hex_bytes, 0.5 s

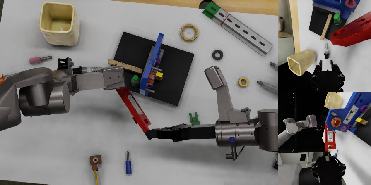R 34 961 107, -95 30 0, 29 93 23, 12. L -168 1031 263, 4 92 38, 12 38 -92, 35. Camera 1087, 0 98 20, 100 0 0

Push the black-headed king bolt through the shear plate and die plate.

9727B1908A0EB37AA6FFF80080080080080080079C
